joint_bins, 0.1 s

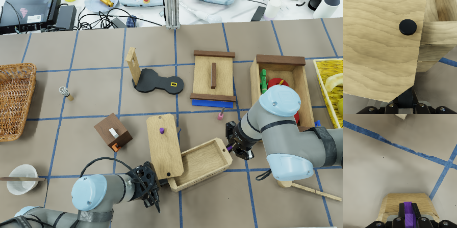R joints 93 -90 131 -129 -81 71, 372 -177 85, -6 16 -98, -93 -36 0, 13. L joints -101 -98 -157 -1 67 57, 271 79 21, 15 -43 -89, -95 -33 0, 18. Camera 174 -3 817, 41 3 -91, -3 -100 -4

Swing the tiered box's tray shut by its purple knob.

128 128 129 127 128 128 0 128 128 128 128 128 128 0
